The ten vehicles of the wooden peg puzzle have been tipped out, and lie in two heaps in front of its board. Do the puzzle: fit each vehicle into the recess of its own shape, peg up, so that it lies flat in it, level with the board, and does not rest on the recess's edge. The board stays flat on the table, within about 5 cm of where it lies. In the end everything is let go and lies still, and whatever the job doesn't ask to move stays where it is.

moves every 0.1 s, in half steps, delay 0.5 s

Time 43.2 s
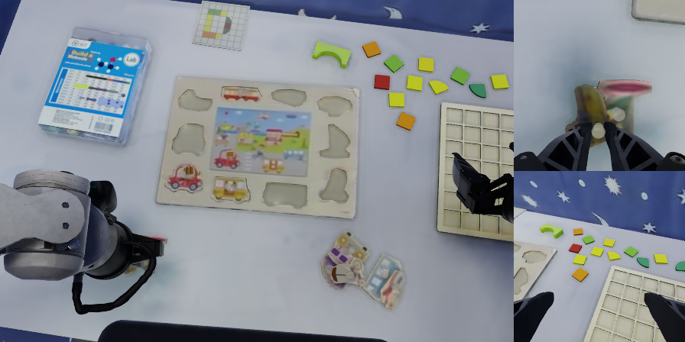C570 R579666318482559579598503520083e558653202 L454695286512599503599488499010e386583272

L498484500
L500470498
L503460496
L504472498
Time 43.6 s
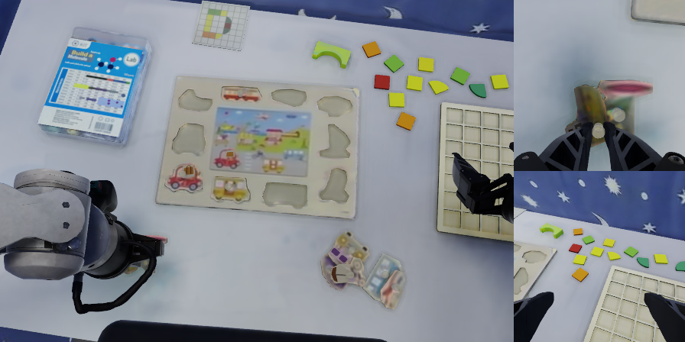C570 R579666318482559579598503520083e558653202 L454695286512599504599488499010e386583271

L504490498
L501498496
L501500496
hold
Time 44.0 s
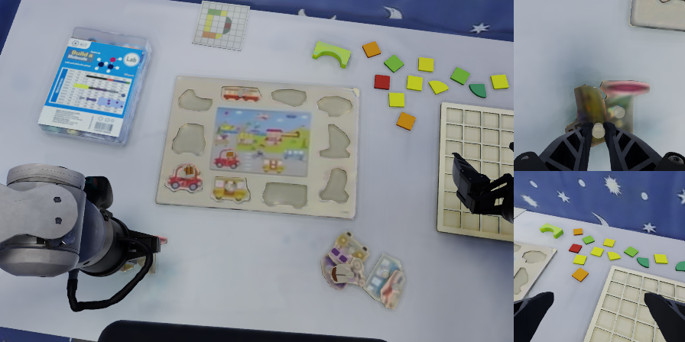C570 R579666318482559579598503520083e558653202 L454691286511599504599489500010e385582269

hold
L506480517500516502491
L513464539502532504491
L514460561506538503491
L513466557504536503491
L513474555504536503491
L513478555504536503492
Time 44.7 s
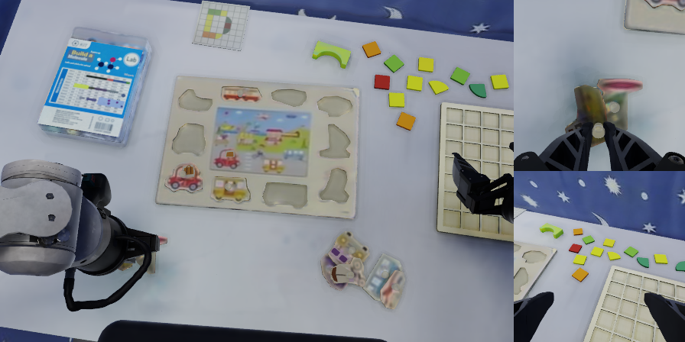C570 R579666318482559579598503520083e558653202 L454689286512599503599488497010e384581267

L511484557504536503491e522490530
L513486557506538503491e522494530
L515492553504536503492
L515494553502536504491
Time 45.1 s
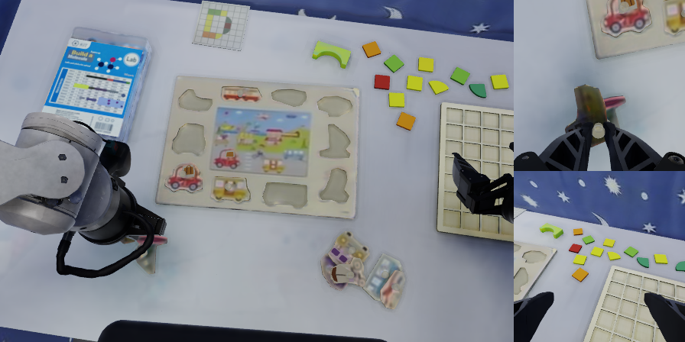C570 R579666318482559579598503520083e558653202 L457682295510600502595491470010e389576273

L513496553502536504492
L513498553502536504491
L513500553502536504492
L513500553500536504491e542480533
